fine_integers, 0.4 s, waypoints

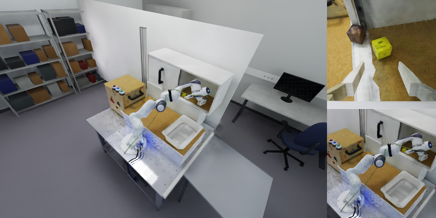R 642 -202 273, 15 73 -67, 98 -20 0, 68. Camera -615 -879 1257, 58 48 -66, 67 -74 6
64188,-20218,27266,-19253,-15630,-8527,6818

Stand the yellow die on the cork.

65240,-15275,25878,-19231,-15639,-8561,6730
